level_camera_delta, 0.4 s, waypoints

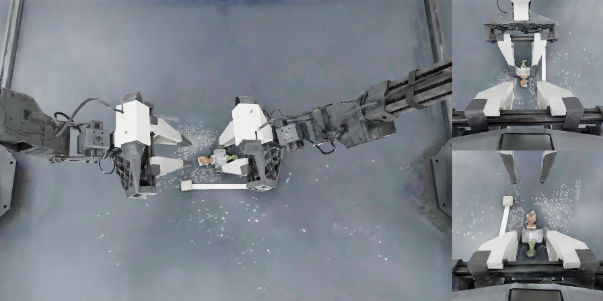R -9 773 224, -79 60 -9, -11 -1 99, 36. L -83 713 213, 82 57 7, 9 0 -100, 29. Camera 788, -1 96 29, 100 1 0

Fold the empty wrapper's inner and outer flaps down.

R500492501500501500491 L494511503500499503499
